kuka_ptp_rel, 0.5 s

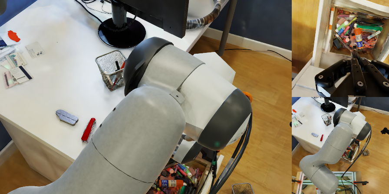R joints -40 52 11 -123 -8 178 -106, 473 -216 -138, 11 8 -99, -98 16 -9, 3. Camera -94 -152 900, 62 6 -78, 10 -99 0

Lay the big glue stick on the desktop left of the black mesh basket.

PTP_REL {A1 -2.36, A2 10.01, A3 -0.57, A4 6.73, A5 -6.19, A6 1.02, A7 -7.10}
GRIP(40.0)
